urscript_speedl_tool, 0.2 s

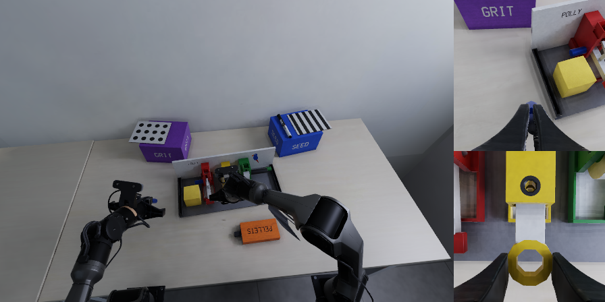R -7 788 398, -5 95 31, 99 0 17, 37. L -273 668 327, 11 71 70, 99 0 -15, 5. Camera 874, -2 79 62, 100 3 0

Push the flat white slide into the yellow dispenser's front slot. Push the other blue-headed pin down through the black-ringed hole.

speedl(in_tool([-0.003, 0.002, -0.001, 0.00, 0.00, 0.00]), a=5) # right
rq_move(228) # right
speedl(in_tool([0.000, 0.000, 0.000, 0.00, 0.00, 0.00]), a=5) # left
rq_move(255) # left
